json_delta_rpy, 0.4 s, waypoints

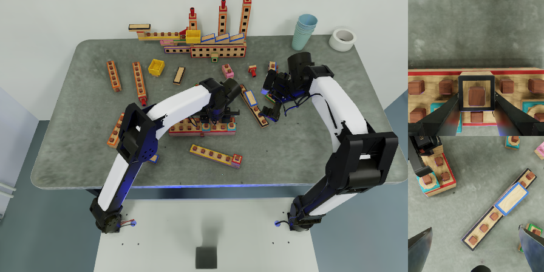R 368 -213 152, 30 39 -87, 91 -40 14, 86. L 360 -40 53, 25 1 -97, 0 -100 -1, 31. Camera -125 -9 823, 48 1 -88, -1 -100 -1

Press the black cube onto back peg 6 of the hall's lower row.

{"right": {"position": {"x": 0.1, "y": -0.3, "z": 0.3}, "rotation": {"roll": -0.1, "pitch": 0.1, "yaw": -0.1}, "grip": 0.98}, "left": {"position": {"x": -1.8, "y": 1.7, "z": -2.9}, "rotation": {"roll": 0.2, "pitch": 0.7, "yaw": -0.1}, "grip": 0.61}}
